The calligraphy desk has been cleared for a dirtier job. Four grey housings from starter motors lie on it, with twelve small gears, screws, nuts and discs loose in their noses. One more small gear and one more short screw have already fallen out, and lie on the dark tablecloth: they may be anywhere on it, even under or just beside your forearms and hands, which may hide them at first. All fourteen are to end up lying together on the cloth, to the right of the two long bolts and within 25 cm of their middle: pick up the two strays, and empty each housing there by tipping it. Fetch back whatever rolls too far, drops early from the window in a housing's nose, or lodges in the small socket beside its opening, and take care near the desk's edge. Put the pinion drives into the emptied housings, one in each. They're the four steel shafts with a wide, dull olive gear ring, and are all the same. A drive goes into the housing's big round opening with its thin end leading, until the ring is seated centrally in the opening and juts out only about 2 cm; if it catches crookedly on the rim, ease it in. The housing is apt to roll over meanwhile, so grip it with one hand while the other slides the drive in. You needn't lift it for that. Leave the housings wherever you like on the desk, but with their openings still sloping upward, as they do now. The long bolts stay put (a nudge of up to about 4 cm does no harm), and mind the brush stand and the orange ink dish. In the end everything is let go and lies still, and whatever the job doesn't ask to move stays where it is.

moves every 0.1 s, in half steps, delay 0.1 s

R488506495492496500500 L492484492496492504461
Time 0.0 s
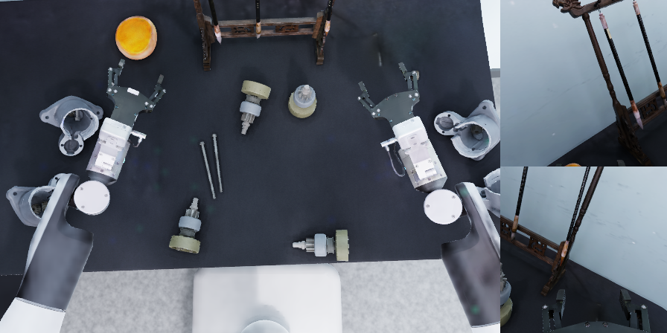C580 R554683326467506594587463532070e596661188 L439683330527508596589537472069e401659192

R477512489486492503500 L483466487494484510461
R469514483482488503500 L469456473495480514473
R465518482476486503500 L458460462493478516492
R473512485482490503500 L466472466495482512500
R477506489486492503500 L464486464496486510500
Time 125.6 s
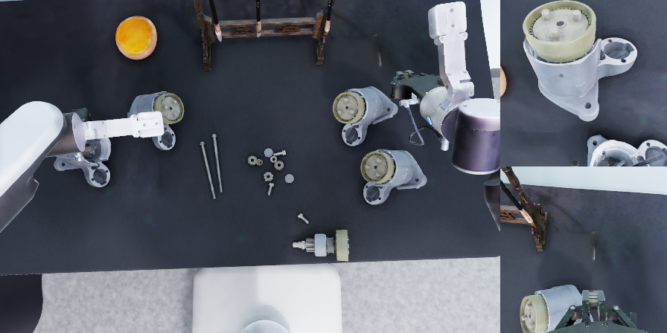C580 R561679323493577563599498513010e603642213 L409699302481594527512530405029e384614220

R438506455498494502491e512494493
R446502457500494498491
R442500457500492500491
R438506453500492500491
R438506455500494500491 L510486498
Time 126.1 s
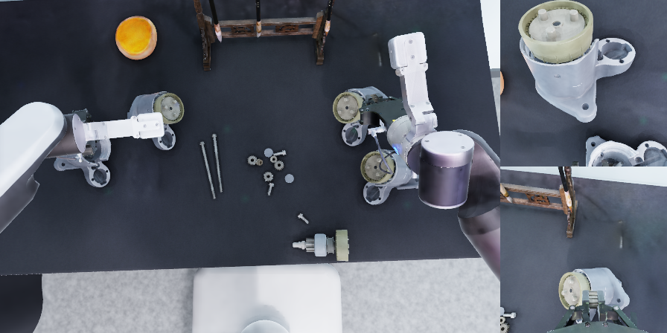C580 R547679312489577563598499518010e604643211 L409699302481594527512530405029e384613220

R434506453498492502491e498498504 L518474495
R436506455498492502491e500494508 L524468495
R448514458502492498491 L522460493502496494512
R444526459500492500491 L524450491504492490512e490472492
R444534457498492500491 L520444493503490488508e490470490
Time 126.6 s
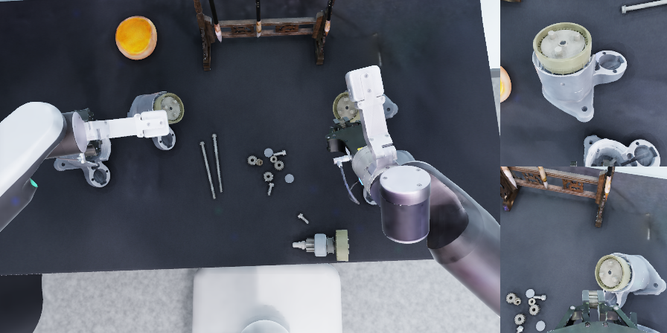C580 R532681301485577562597499524010e602645211 L414692300484595527515529406037e383611219

R452546466500492500491 L508452496505488486500
R462560470498492500491 L500462496505484482500
R466568470496494500491 L496468494505484482500
R473570477498494500491 L494470494505484482500
R475574479498492500491 L492474492505484480500
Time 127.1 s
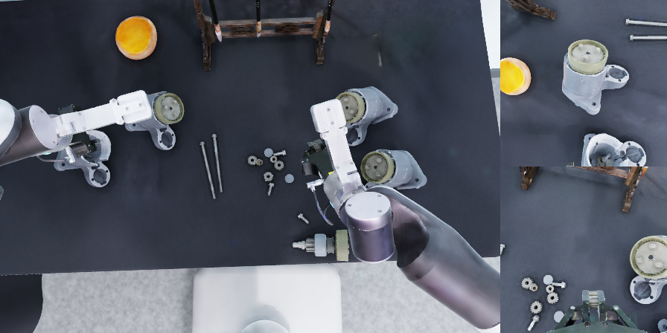C580 R522694293482577562595499530010e599650209 L416681299495595529531529410041e379607213

R481574481498494500491 L490476492505482480500
R485574485 L487478489505482480500
R491578488 L485478487507480478500
R494560490 L485486489505484482500
R496536492 L481490485505484480500
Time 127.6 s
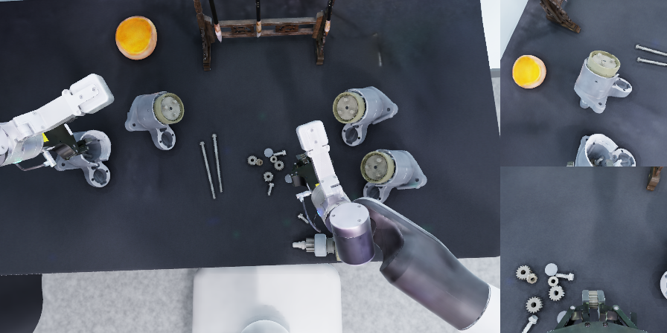C580 R518711291479577561594499533010e598653206 L414675297509593535551526418041e374607203

R496522496 L483488483507478474500
R498514498 L471492477507474474500
R498508496 L471496473507476474500
R496504498500498500514 L465502472505476474500
R496502498500498500513 L465504472505476472500
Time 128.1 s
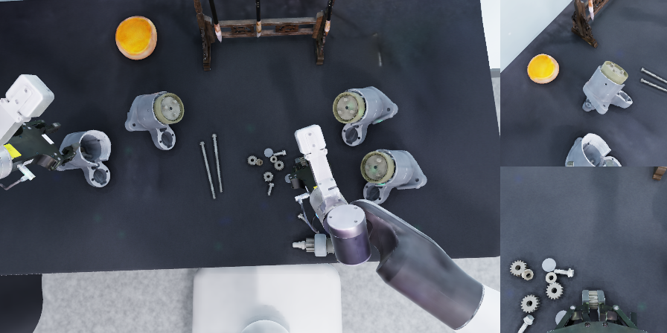C580 R518715290479577560594499533011e597654206 L409672292524586544572515432041e370603189

R500502498500498500510 L464504470507476472500
L464506468507476474500
R500476500 L466508470505476474500
R500450500 L468508469505476472500
R498436504 L469512471505476472500
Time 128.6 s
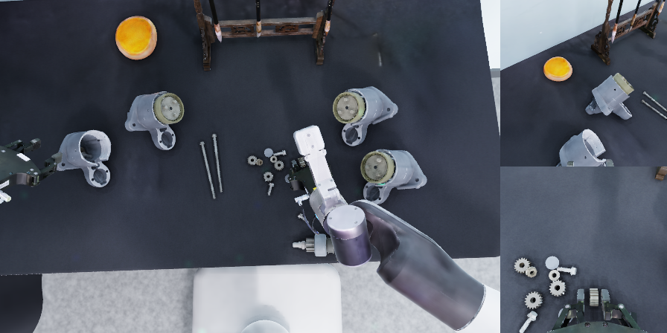C580 R518713289479577560594499534022e597653206 L402671286536574557586497450041e370596175

R500438504 L469516471505474474500
R500462504 L471522473505474474500
R500486504 L475526473505476472500
L475534477505476472500
L477540479505476472500
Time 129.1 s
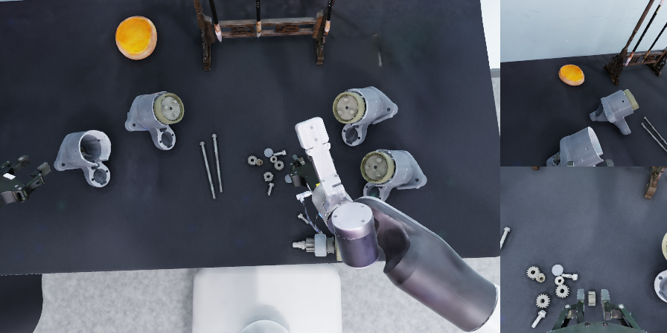C580 R517703290479577560594499534022e598652207 L395674281539559570592475470041e371592169

L483550481505478472500
L491558484505478472500
L497542488501488484500
L502538490499492488500
L498534496503488484500
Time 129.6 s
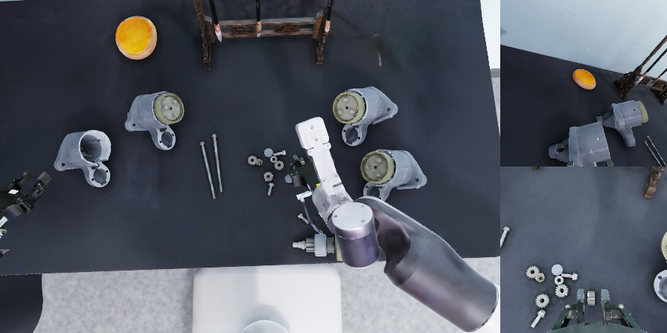C580 R518703290479577560594499534022e598652207 L391684278537547580589456484041e370594173

L502540492501490486500
L502532494501492488500
L502522496500496492500
L502520496500498494500
L502516498502496494500
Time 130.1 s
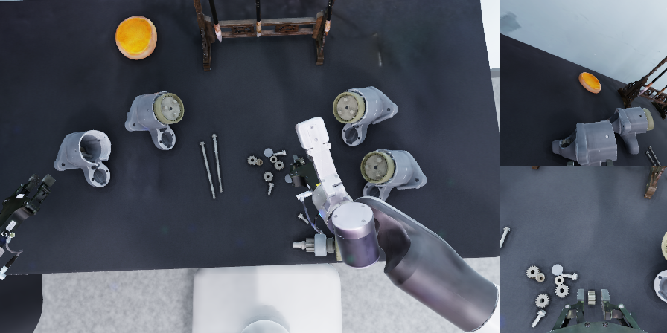C580 R518703290479577560594499534022e598652207 L390691277535541584585448490041e370598177

L502520496500496494500
L502518496500496492500
L502518498502496494500
L504516498502496496500
L504510498
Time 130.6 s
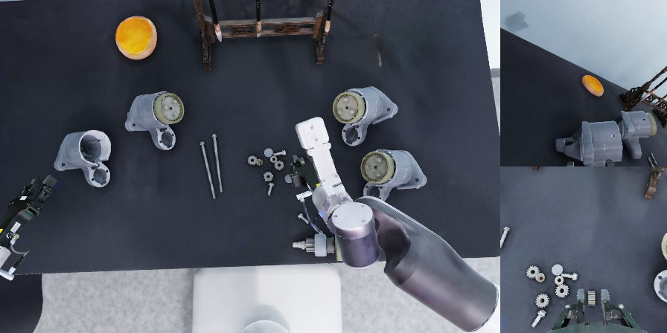C580 R518703290479577560594499534022e598652207 L390694277533537587582443493041e370601180

L504506498
L502502498
L504502498
L504502500
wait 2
R504482494500492502540 L511516523498498498500
R505466488502482504540 L520530547498494498500
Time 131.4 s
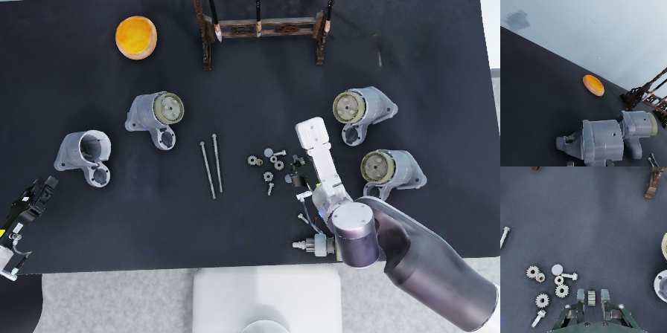C580 R517703289477577559593500536028e600650207 L390696277533538587582443494041e370602182

R517446487506474504535 L525524551
R521438481506468504516 L518514541
R531442476506468504506 L507506524
R534452468506468506500 L502500510
R544472458506470504500 L498498504500500500460
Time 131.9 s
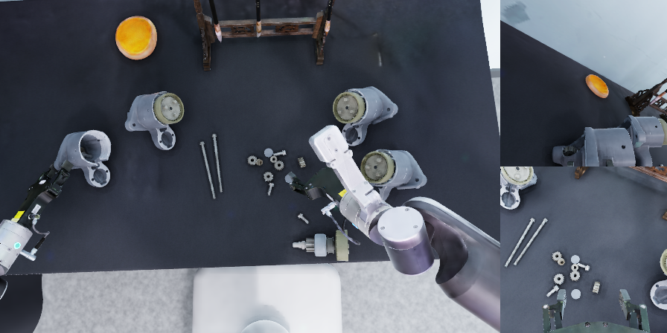C580 R520689283456573553579504561069e613638202 L394700285531538587581442496041e370607188

R550488448506470504500 L498498504500500500460
R536500462502482502500 L498498502500500500472
R538508462500484500500 L498500500500500502481
R533502446502472504500 L498500500500500502481
R538508456502480500500 L498500500500500500481
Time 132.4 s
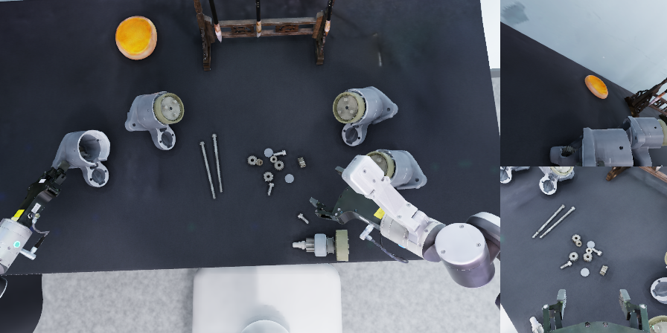C580 R528685271441568543562505578069e623622191 L394700286532538587581442496020e370607188

R538508458502482502500
R537504444502474506500
R540508458500482502500
R540512458502480502500 L500474500
R539512446504470504500 L502448500
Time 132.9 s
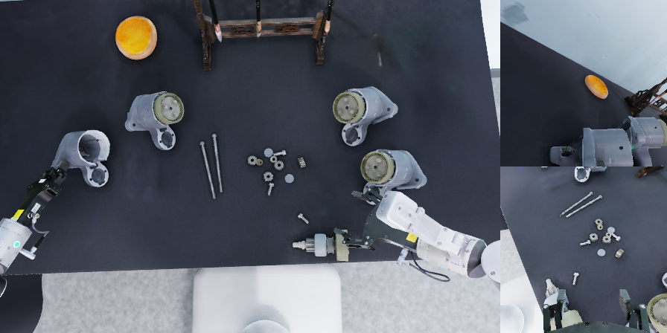C580 R536685259430564531544504590069e627611182 L394700286531539587581442496020e370607187

R536516462500482500500 L502450502
R523520477500486500500 L526452497506504502490
R517526473502480504500 L549456484504506506490
R521532473502480504500 L561448481506506506490
R513524483500488502500 L538460490506504502490
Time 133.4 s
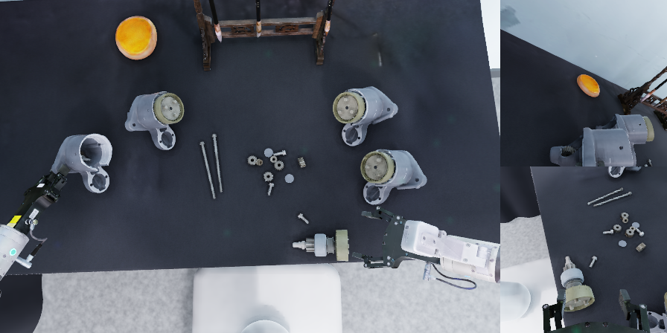C580 R543689250423562518524503597069e628608180 L400691282532540586583445495020e370601180

R508528490500488504500 L542466490506506502490
R507538486502480504500 L555466485506506506490
R509548484502478504500 L571460483506508506490
R504532490500486504500 L546470490504506504490
R502526492500490502500 L548474496504506504490
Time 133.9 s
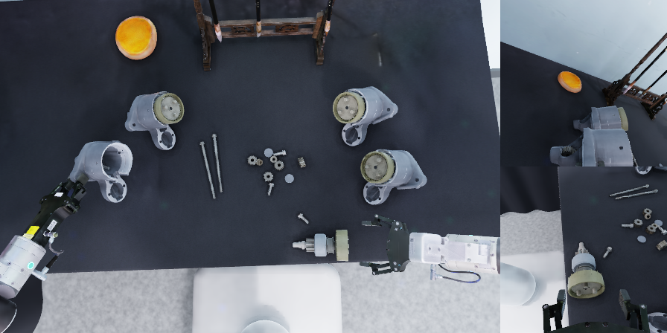C580 R545697246420559506509501600069e627614183 L412685277534540585586450490020e370597176

R504526490502488502500 L562478499506508506490
R506530490500488504500 L582472498506510504490
R502522494500492502500 L556480501504506502490
R500510498 L558482507506508502490
L569486515506510508490
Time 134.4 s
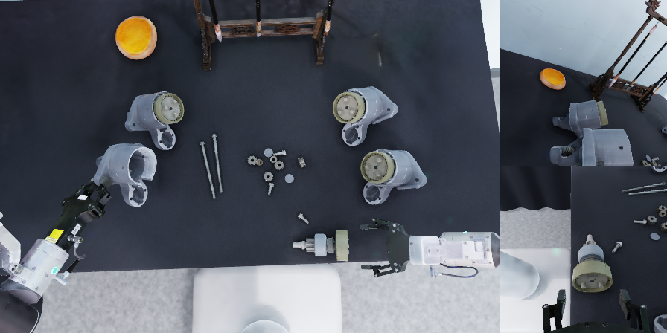C580 R546703245418558500500501600069e626618185 L424683276535542584588455486020e370598177

L587482516506512506490
L561484511506508502490
L561486511506508502490
L571488515506508506490
L589484516506512504490
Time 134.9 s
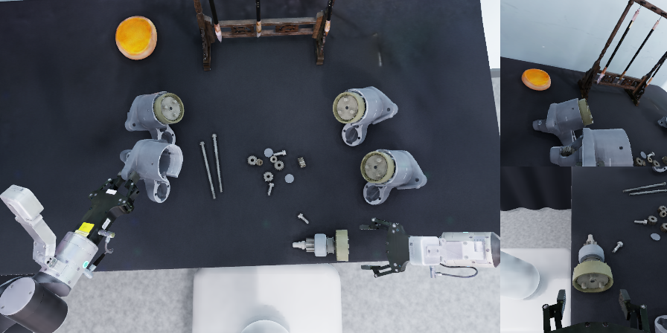C580 R546703245418558500500501600069e625618185 L438683278536542583590462480020e370603184

L563484511504508502490
L559486515504508502490
L569488521506510504490
L583484524506512506490
L557486517504508502490e511534527
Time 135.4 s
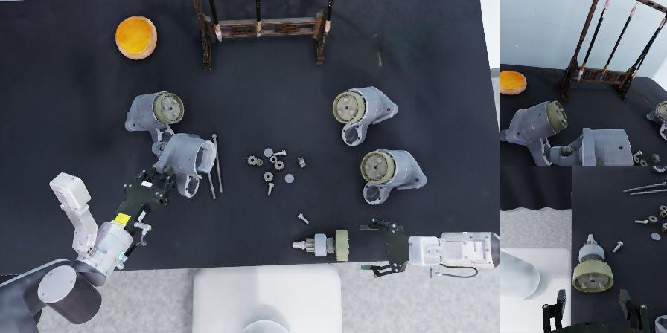C580 R546703245418558500500501600069e625619185 L454683281539544581591468474020e372610194

L557486523506508502490e515536527
L562496531504506506490
L578492536506510504490
L553484527506508500490
L548486530504506502490
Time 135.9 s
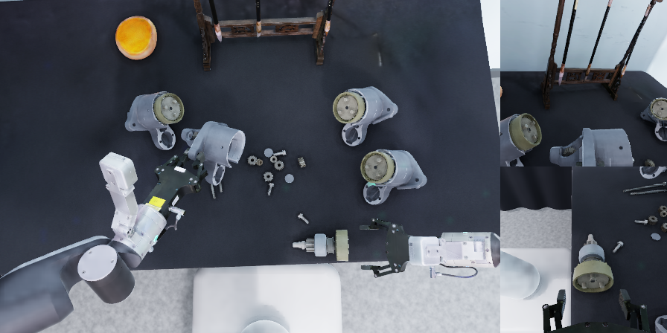C580 R546703245418558500500501600069e625619185 L468683288541544579591473468019e377620205

L550492540504506504490
L558486539506508502490
L546488532506506502490
L531488523
L527488519
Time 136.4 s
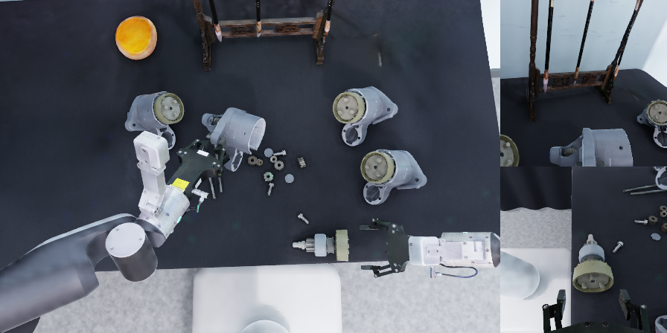C580 R546703245418558500500501600069e625619185 L477684295543545578590478464019e383624213

L525488519504504500490
L525486517
L523486515
L521488513
L519488513502502500490
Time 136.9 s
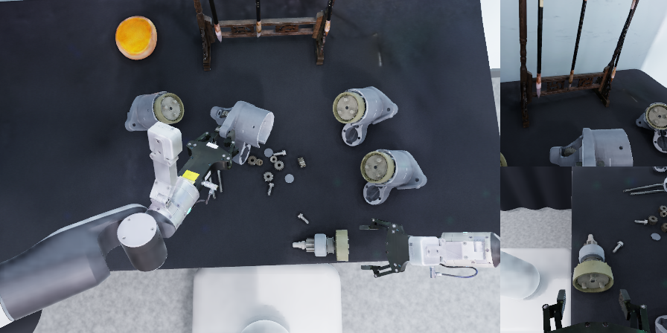C580 R546703245418558500500501600069e625619185 L481685298543545578590479462019e386626217

L519486513
L521484513504504498490
L514486509
L508488506
L508486504
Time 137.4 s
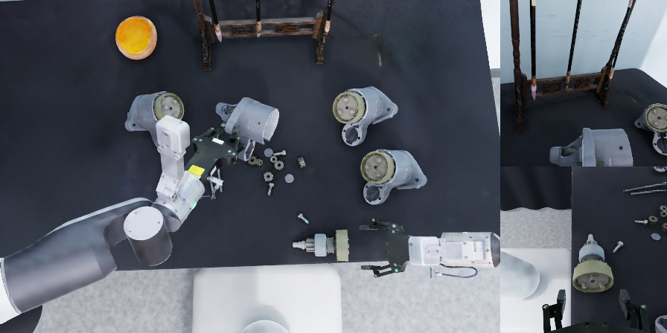C580 R546703245418558500500501600069e625619185 L484685300544546578590480461019e388627219

L508486504
L508486504
L508486504
L506490502
L506494500
L504496500
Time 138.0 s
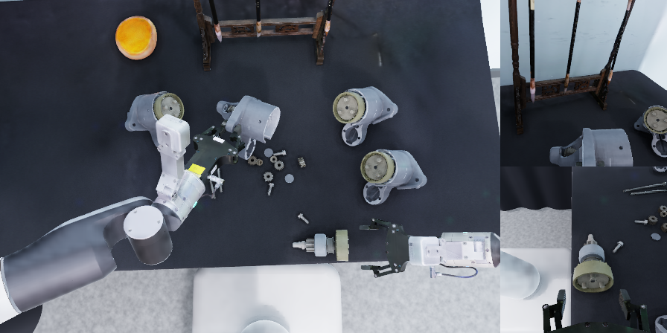C580 R546703245418558500500501600069e625619186 L484684301544545578590479461019e387626219

hold
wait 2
R476520501 L498498506500510500490
R452538502500500498500 L494500510500518498490
R462526500 L483502513500508500490
R476514499 L485508513504512506490
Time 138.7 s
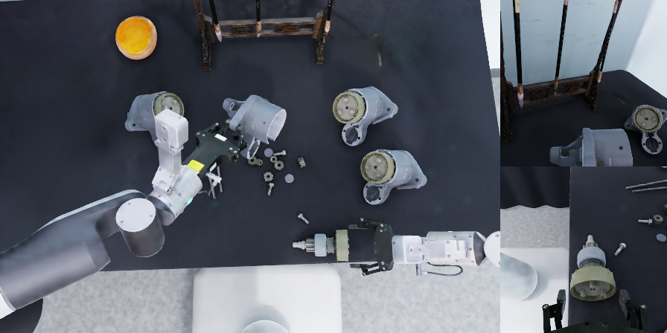C580 R541707245419558500500500600069e624622187 L485683301552543574586478453019e387625219

R478516501 L496508510506524510490
R482512499 L492514508513516519490
R494504500 L496516502519508527490
R502500502500500498460 L508518490519508529490
R502500500500500500460 L513514487521508529490
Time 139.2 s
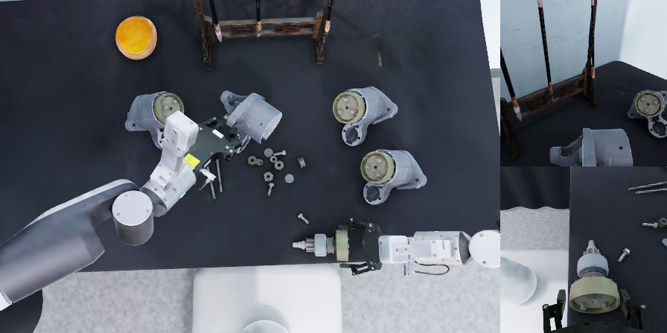C580 R538710245419558500500501600065e623625189 L485685303555543572580498440019e387623220

R500500500500500500460 L513512487521506529490
R500500500500500500460 L513512485521506527490
R498496504502496492460 L517510483523508527490
R496494508501492482490 L519512483523506527490
R494488510509486480490 L521510481523506527490
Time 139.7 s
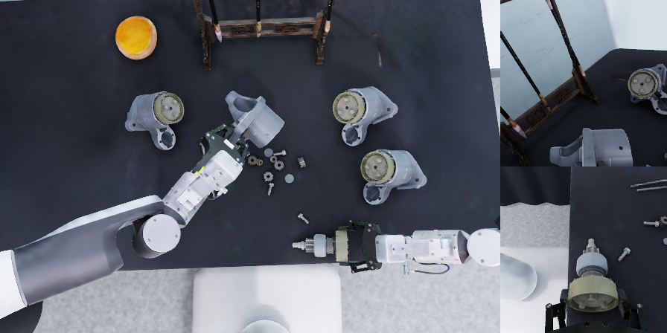C580 R537710245422562498498501600062e623625189 L488687300548540578572533439019e391625223

R495486514517480479490 L523512479523506527490
R493486514523480485490 L521514477523504529490e525526511
R491486514530480493490 L521514477523504529490e526528509
R492486510532478494490 L521512477523504527490
R492484508530478495490 L521510479523504527490
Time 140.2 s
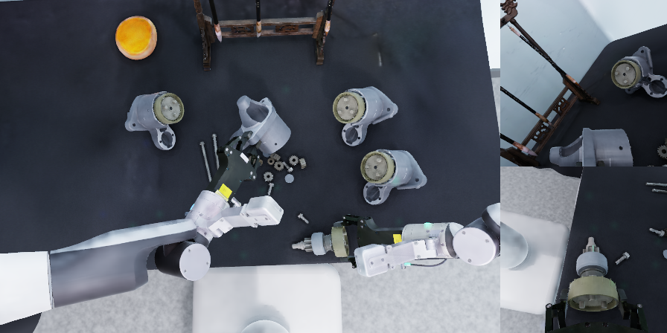C580 R537708247432574498479483596062e623624191 L494688295543532585557563447019e397630227

R490482508530478497490 L519512477523504527490
R490484508530478497490 L519512477525504529490
R490484508530478497490 L519512477525502529490
R488484509530478497490 L519510477525502527490
R488486507528476499490 L517508481521502523490
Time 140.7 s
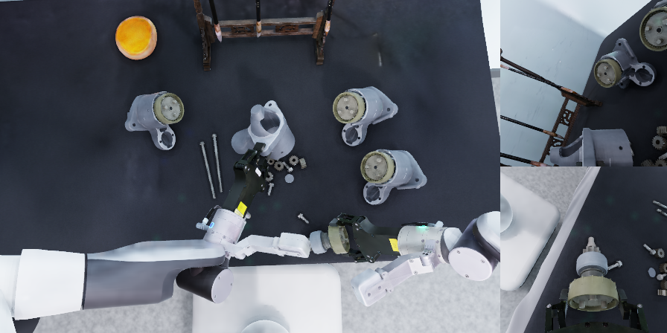C580 R535706249436577506459460582062e624622190 L499689290539521590537586464019e405636230

R488486507526476499490 L511508485517502519490
R490486508528476499490 L506504492510502510490e503520488
R490486506528474501490 L500504496e493518482
R490486504526474501490 L490506500
R488486507526476501490 L490504502
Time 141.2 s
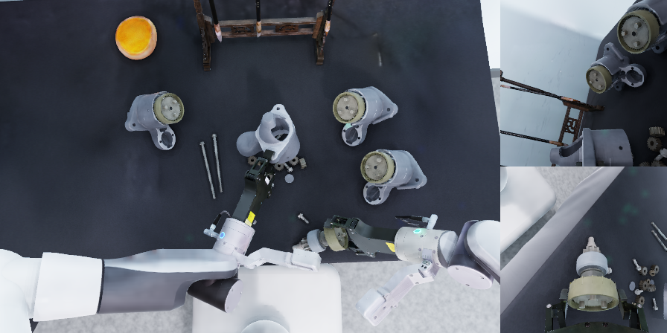C580 R534704251436576510441443558062e624621190 L502690288539516590528592471019e409640230

R488474507526476501490 L492502502
R490466504524478499490 L492502502
R492470506516488501490 L494502500
R494472506506496502490 Le495510488
R496474504 Le495510488
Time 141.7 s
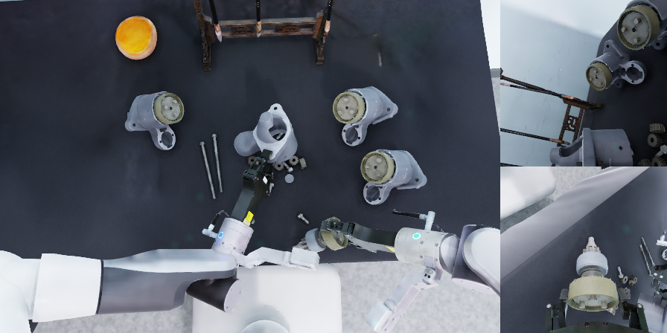C580 R532699252436575513432436536062e625619189 L501690288539516591527592472019e408640229

R496474504
R496476504
R496478504
R496478504
R498478502
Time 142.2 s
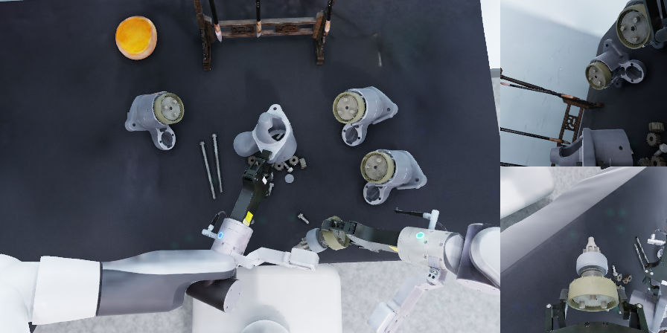C580 R532695252436575513432436536062e625618189 L501690288538516591527592472019e408641228

R496484502
R496490504
R496492504
R496492504
R496492502
R496492502
R496494502
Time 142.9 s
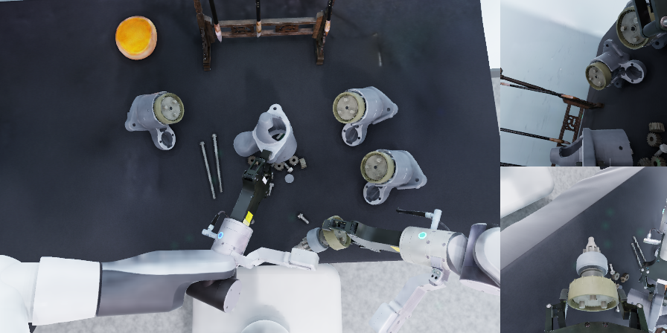C580 R532693252436575513432436536062e625617189 L501690288538516591527592472019e408641228

R498496502
hold
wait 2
L496494504492500494490
L492486508485500487490
L489474515481500479490
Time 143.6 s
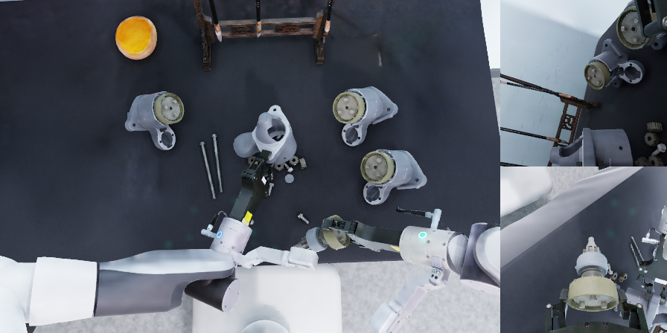C580 R532693252435575513432435535062e625617189 L501690288539519590529590468019e406640228

L485470517477502475490
L481468523477498473490
L479468527477494475490
L481474527477486477490
L481476531477480479490
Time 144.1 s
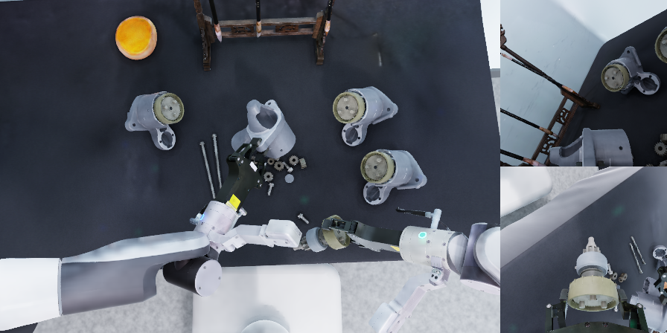C580 R532693252435575513432435535062e625617189 L496684293541530586549572451019e398634226

L485482529479478479490
L483486529479478479490
L487492525479482475490
L491492524483486471490
L487498525482486469490
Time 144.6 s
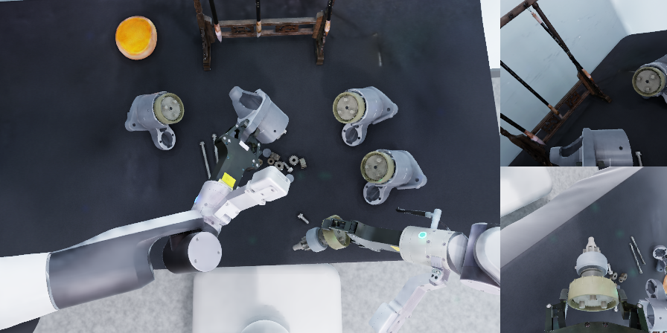C580 R532693252435575513432435535062e625617189 L492681300533540585571549449019e397634224

L485500523482486469490
R499482518500502502490 L487498523482488469490
R498462536500506502490 L487500523482488469490
R496452550502508500490 L487498521487490473490e495514482
R495450554504508500490 L491500516489492477490e495514484
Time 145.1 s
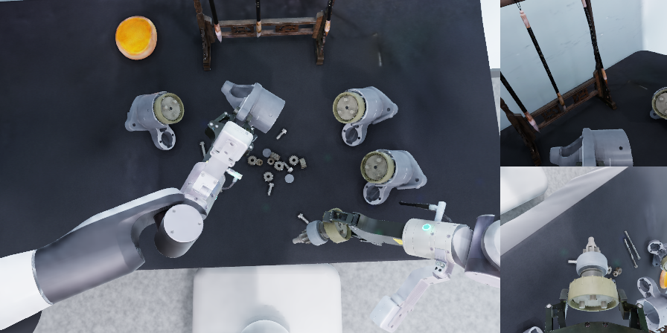C580 R532688256435575514434435538062e625617190 L489681306535544583586519453019e395635221

R495450554504508500490 L491502512489490479490
R497456558502510500490 L493502512489490479490
R495462564502510500490 L495504514489492477490
R495466564502510500490 L495504514491492478490
R491476569502510502490 L493506514493490478490
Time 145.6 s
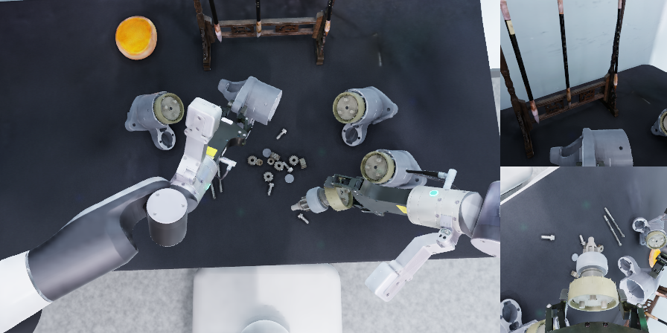C580 R531677271437574521437435543062e623619196 L486682310537545581592497460019e394638218

R492484572502512502490 L495508512493490476490
R493490570502512500490 L496510510491490476490
R493492570502512500490 L500510510493490476490
R494496574502512502490 L500510510493490476490
R494500572502512502490 L500514508493490476490
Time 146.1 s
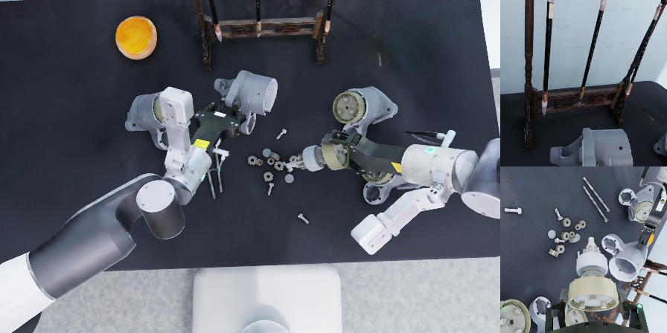C580 R530674289438573529443433548062e617624206 L483685313537544582593477470019e395641216

R493502570500512500490 L500514510495490476490
R491502571500512500490e464524542 L502516510495488476490
R491502571502512500490e464522540 L500516508495488476490
R491504569502512502490 L502516508497490476490
R493506562500510500490 L500516508497490478490
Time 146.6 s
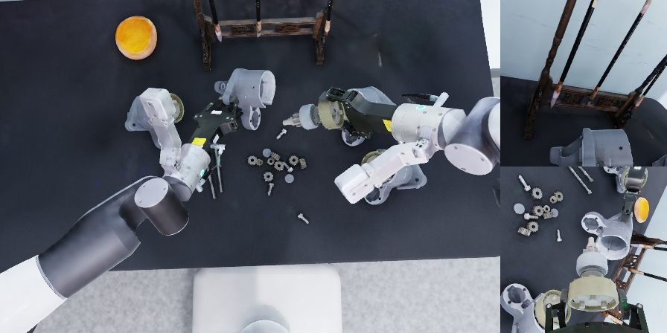C580 R528674307442573536449433553062e610628216 L482689316536540584589458482019e397645214

R495504552500508500490 L502512506497492482490
R494504542500506500490 L504508504497494486490
R497504528 L506504502499496488490
R495502522502504500490 L506502502500496490490
R497502522 L506502502498496490490
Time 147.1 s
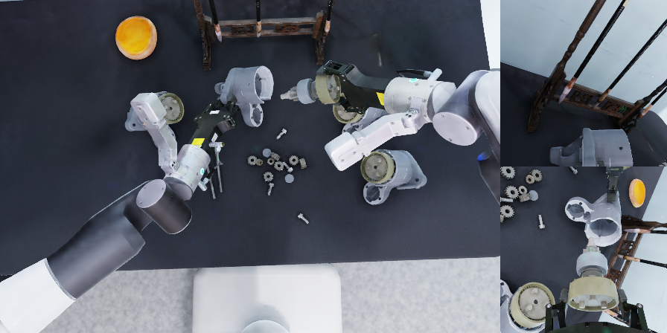C580 R528675318444572540453432556062e603629223 L481693318535538586584447489019e399648212

R497504520500504500490 L506500504500498492490
R497504516 L506498502500498492490
R497502514 L506498502500498492490
R499502516500502500490 L506498502500498492490
R499502516 L506500502500498492490
